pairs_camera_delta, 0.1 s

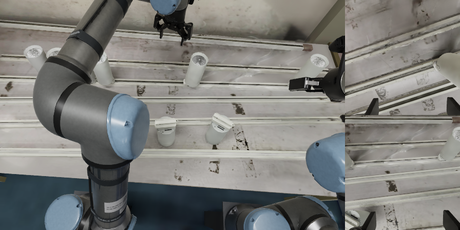R 380 -75 570, 5 -5 100, 100 8 -4, 88. L -4 -304 831, -9 43 90, 93 36 -7, 87. Camera 892, 2 -42 -91

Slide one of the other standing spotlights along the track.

L: position x=-114 y=-8 z=+6 rotation rx=+2.0 ry=-8.5 rz=-18.2 grip=+1
